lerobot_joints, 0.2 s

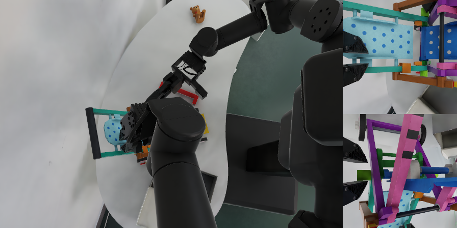R joints -14 -45 40 -92 53 -26 -14, 462 -40 159, 54 84 -7, 7 4 100, 35. L joints 39 157 45 -119 13 18 -59, 475 113 311, 37 19 -91, -45 89 0, 19. Camera 329 160 963, 5 -23 -97, -98 -21 0
{"right_j1.pos": -14.2, "right_j2.pos": -45.0, "right_j3.pos": 39.7, "right_j4.pos": -92.2, "right_j5.pos": 53.0, "right_j6.pos": -25.7, "right_j7.pos": -13.5, "right_grip.pos": 32, "left_j1.pos": 39.0, "left_j2.pos": 157.2, "left_j3.pos": 45.2, "left_j4.pos": -119.3, "left_j5.pos": 13.1, "left_j6.pos": 18.1, "left_j7.pos": -58.8, "left_grip.pos": 18}

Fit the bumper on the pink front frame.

{"right_j1.pos": -10.5, "right_j2.pos": -49.9, "right_j3.pos": 38.0, "right_j4.pos": -95.0, "right_j5.pos": 52.0, "right_j6.pos": -26.2, "right_j7.pos": -16.4, "right_grip.pos": 33, "left_j1.pos": 35.4, "left_j2.pos": 156.1, "left_j3.pos": 47.6, "left_j4.pos": -120.7, "left_j5.pos": 15.5, "left_j6.pos": 17.0, "left_j7.pos": -61.7, "left_grip.pos": 18}
